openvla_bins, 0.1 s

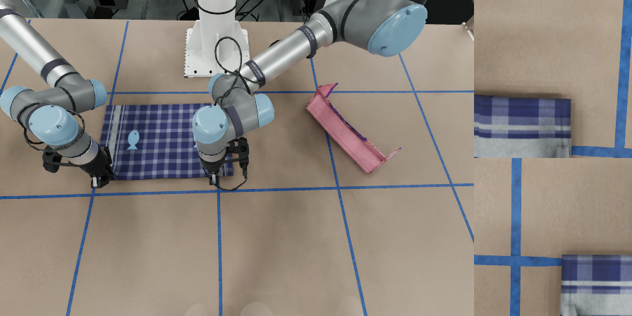R -399 57 810, -6 42 91, -5 -91 42, 12. L -74 49 836, -5 41 91, 7 91 -40, 12. Camera 809, 5 -41 -91

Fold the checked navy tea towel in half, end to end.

127 124 108 128 128 128 0 127 123 107 128 128 128 0
